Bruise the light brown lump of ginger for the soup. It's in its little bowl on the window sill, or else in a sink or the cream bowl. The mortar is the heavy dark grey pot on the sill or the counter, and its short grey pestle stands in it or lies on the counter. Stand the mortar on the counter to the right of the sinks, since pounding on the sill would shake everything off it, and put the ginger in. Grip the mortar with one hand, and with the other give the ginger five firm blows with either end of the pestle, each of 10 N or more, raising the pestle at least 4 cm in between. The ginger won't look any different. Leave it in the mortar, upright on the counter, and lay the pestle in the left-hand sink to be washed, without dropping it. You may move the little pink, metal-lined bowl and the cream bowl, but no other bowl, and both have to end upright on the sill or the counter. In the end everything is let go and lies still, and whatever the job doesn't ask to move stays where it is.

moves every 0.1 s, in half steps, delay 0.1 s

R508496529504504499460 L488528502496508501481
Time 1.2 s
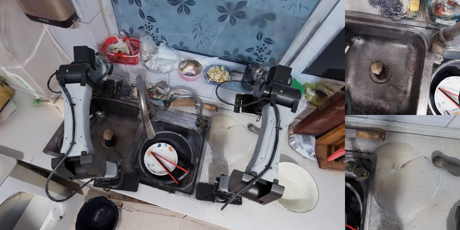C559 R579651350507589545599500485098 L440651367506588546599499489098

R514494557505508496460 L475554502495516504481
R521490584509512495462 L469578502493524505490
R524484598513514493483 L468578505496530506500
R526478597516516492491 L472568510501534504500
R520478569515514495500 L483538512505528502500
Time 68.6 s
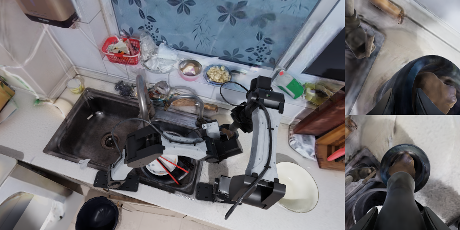C559 R572668341504598522555516418040 L559698346528557577588452503021

R496580525474498505490 L500510494498504505490
R496576525478498504490 L498510494498504505490
R495580521480500503490 L498510494498504505490
R494582519482500502490 L498510494498504505490
R493590517480500503490 L498510494498504505490
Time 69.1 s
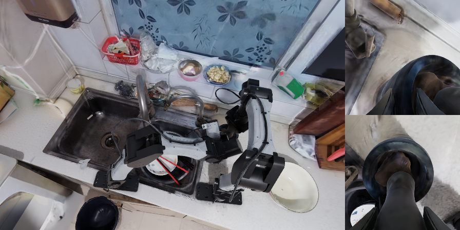C559 R571681343500600506557505418040 L559698346528557577588452503021

R496558514488500502490 L498510494498504505490
R500520511496502501490 L498510494498504505490
R501500508502502499490 L498510494498504505490
R501476502508502499490 L498510494498504505490
R504450499516502497490 L498510494498504505490
R504430494524504496490 L498510494498504505490
R503404490536504494490 L500510494498504505525
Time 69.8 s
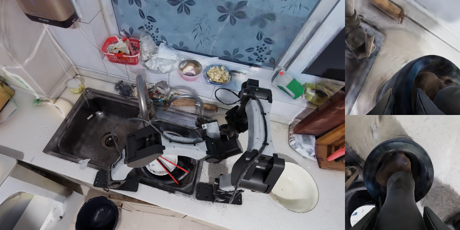C559 R571679344501600508557506418040 L559698346528557577588452503021

R502392482540504492490 L498510494498504505525
R501402478534504494490 L500510494498504505521
R499436485520502497490 L504498501
R500468494510502499490 L504498501
R500488500 L504472501
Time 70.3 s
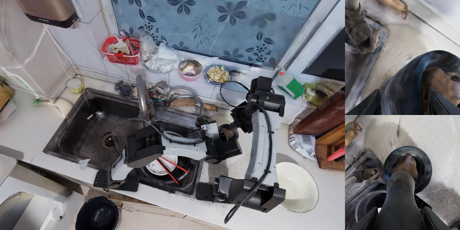C559 R572664341506596529556521420040 L558699345528559576588453504044

R501492502 L503448501
R501492504 L501422502500504500500
R501492504 L498396505
R499492504 L490374514492500484500
R499492504 L483352523485500469500
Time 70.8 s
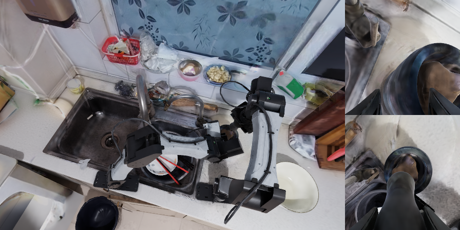C559 R572664340506596529556521420040 L558699342527566570592460503044

R501492504 L485358531490496465500
R501494502 L485342541489492455500
L495362546497488461500
L491356546490490455500
R498492505507492502490 L489342548485490450500
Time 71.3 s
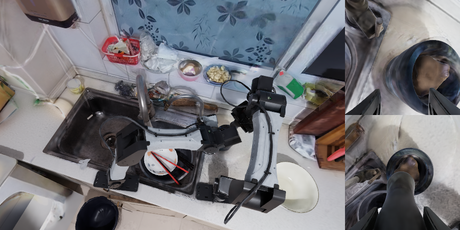C559 R572662341506595530556522420040 L555690340533577555590457506044

R498492505507492502490 L489350548492488452500
R498492505506492500490 L498358547504486456500
R494484508515486499490 L496358542499488454500
R491470516527476497490 L490354550489490451500
R493470515527480497490 L492354549494488453500
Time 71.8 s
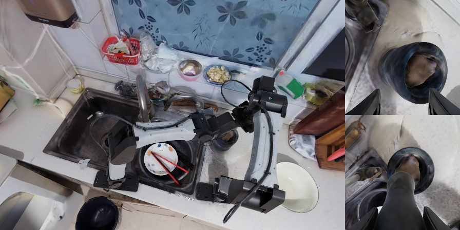C559 R572662341504595532558524422040 L553683341540581542586451513044

R494478513520484497490 L493358553504486456500
R491478518523478498490 L494356549499488456500
R490472525531470498490 L491352554489490451517
R493472522528474496490 L494358555496488453517
R487466524535470496490 L487352566494486451510
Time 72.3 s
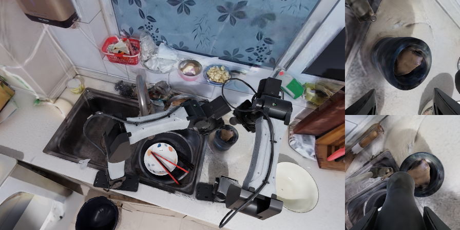C559 R571657342500590544565533432040 L551675344550582528580444522056

R484466527537464497490 L488354562489490451500
R488474527531470498490 L494360555495490455500
R485470529535466496490 L491360565492490452500
R482464532539462497490 L492372567486492454500
R480456534545458497490 L492374575479494452500
